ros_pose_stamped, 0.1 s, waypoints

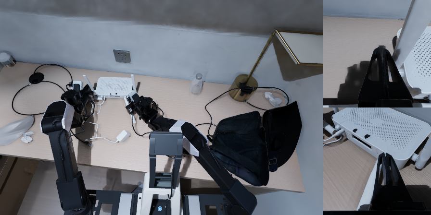R 487 180 62, 73 65 -23, 67 -75 0, 0. L 548 402 68, 96 -3 -26, -3 -100 -1, 0. Camera -40 11 926, 48 -1 -88, 2 -100 2
right_pose: {position: {x: 0.4865, y: 0.1803, z: 0.0622}, orientation: {x: -0.733, y: -0.279, z: -0.579, w: 0.222}}
right_gripper: {position: 0.0000}
left_pose: {position: {x: 0.5475, y: 0.4019, z: 0.0675}, orientation: {x: 0.795, y: -0.015, z: 0.607, w: 0.006}}
left_gripper: {position: 0.0000}

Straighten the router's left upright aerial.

right_pose: {position: {x: 0.4865, y: 0.1804, z: 0.0623}, orientation: {x: -0.736, y: -0.278, z: -0.578, w: 0.217}}
left_pose: {position: {x: 0.5470, y: 0.3926, z: 0.0647}, orientation: {x: 0.799, y: -0.020, z: 0.601, w: 0.017}}
